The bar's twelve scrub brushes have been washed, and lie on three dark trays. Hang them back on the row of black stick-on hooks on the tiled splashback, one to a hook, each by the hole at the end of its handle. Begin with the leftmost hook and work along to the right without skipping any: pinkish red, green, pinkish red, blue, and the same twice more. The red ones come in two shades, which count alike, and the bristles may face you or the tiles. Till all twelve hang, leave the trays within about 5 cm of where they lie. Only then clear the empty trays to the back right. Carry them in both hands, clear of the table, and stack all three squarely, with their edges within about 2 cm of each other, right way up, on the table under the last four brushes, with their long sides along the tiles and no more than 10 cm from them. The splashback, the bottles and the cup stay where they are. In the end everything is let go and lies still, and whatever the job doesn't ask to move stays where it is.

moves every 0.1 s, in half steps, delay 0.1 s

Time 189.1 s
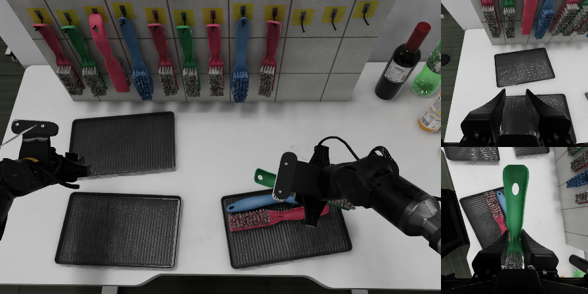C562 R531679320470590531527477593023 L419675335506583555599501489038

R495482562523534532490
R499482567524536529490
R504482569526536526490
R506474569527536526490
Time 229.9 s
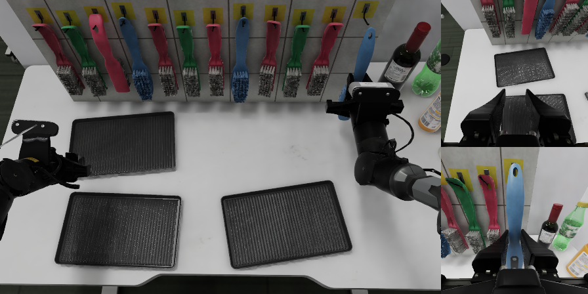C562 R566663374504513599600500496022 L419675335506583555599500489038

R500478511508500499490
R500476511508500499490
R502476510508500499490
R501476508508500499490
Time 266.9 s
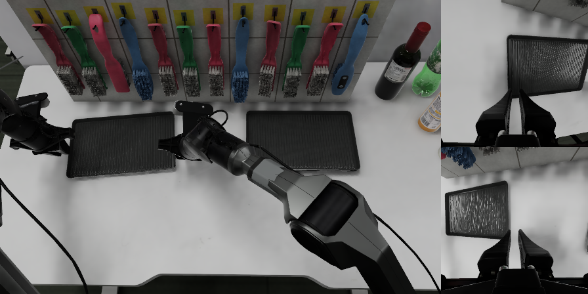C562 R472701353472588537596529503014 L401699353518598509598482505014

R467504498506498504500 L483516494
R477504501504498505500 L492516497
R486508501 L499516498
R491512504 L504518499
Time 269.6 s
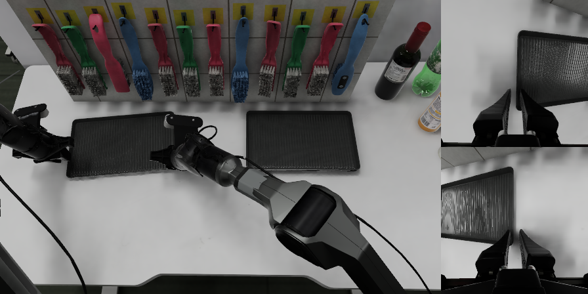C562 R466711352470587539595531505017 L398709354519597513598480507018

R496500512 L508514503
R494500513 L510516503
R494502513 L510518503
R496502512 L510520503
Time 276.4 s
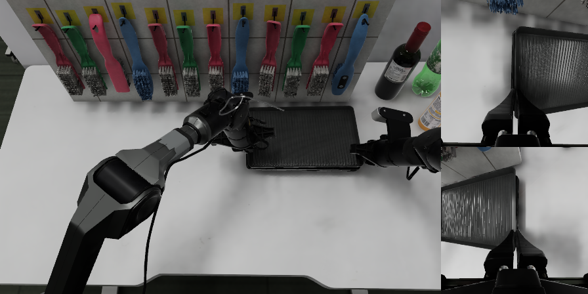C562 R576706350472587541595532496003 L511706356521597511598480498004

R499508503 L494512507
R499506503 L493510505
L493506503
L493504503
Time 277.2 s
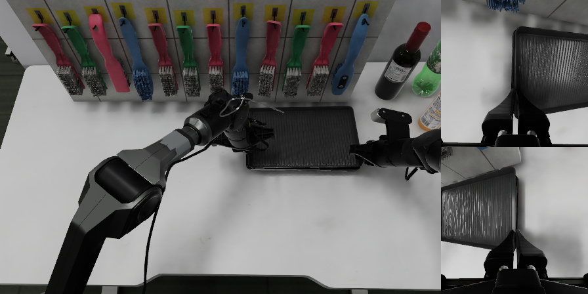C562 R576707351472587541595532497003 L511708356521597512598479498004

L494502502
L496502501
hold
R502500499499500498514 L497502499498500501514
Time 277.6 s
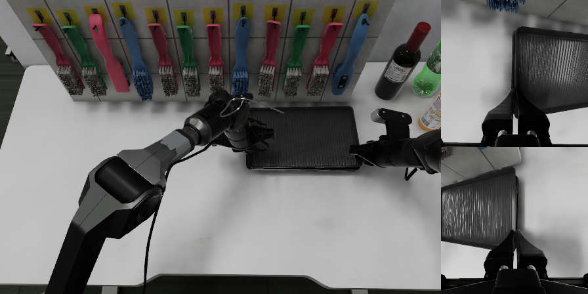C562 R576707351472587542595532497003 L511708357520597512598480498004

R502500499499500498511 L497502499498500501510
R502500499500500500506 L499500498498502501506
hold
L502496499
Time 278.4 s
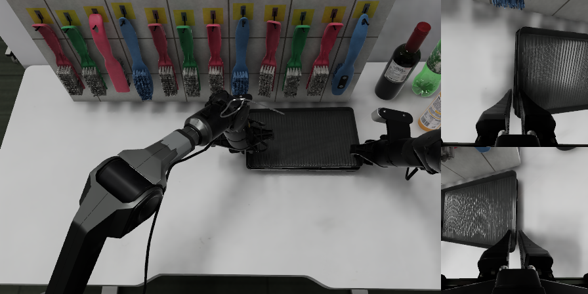C562 R576705350473586543595531497013 L510708356519598511598481498013

R520438453506508500500 L486412480507500495500
R519438445508510499500 L486412469506502493500
R520438441510510498500 L485418463506502493500
R512460459506506500500 L491446471
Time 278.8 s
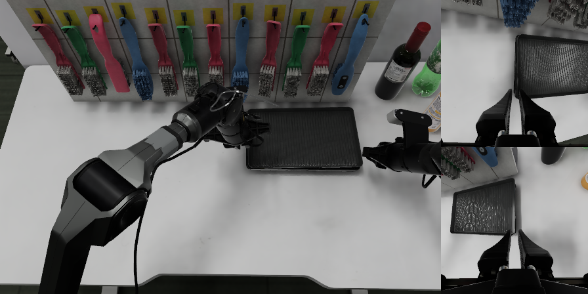C562 R580694343477584548595529495013 L507695353520597513598480498013

R506484478 L498470484
R501498491 L503488492
R500502496 L506494493
L506492493
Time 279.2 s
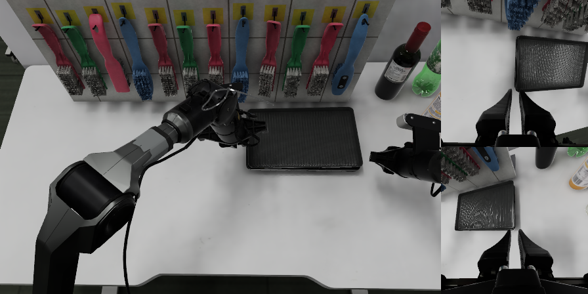C562 R581690340478583551595529494013 L505691352521597514598479498013

L506492493
L506492493
L505494496
L504496499
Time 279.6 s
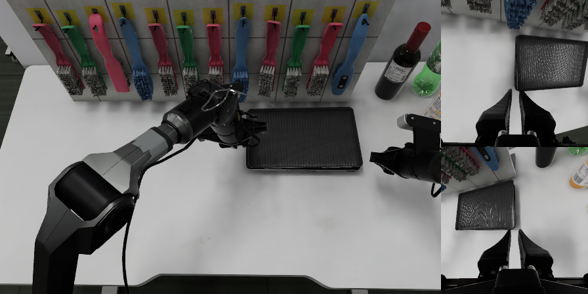C562 R581690340478583550595530493013 L506690351521597514598479497013

hold
hold
hold
hold
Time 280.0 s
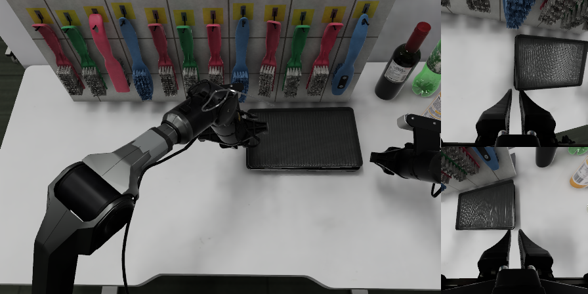C562 R581690339477584550595530493013 L506690351522597514598478497013

hold
hold
hold
hold
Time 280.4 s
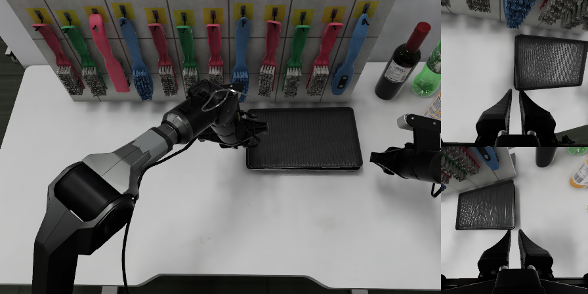C562 R581690339477584550595530493013 L506690351522597514598478497013

hold
hold
hold
hold
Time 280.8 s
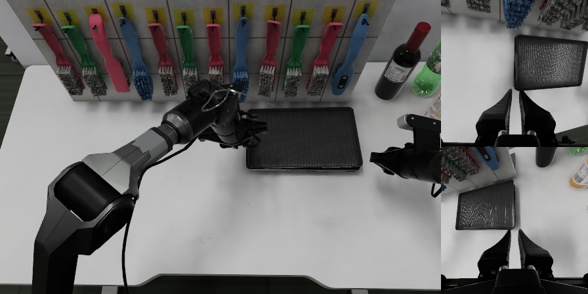C562 R581690339477584550595530493013 L506690351522597514598478497013

done
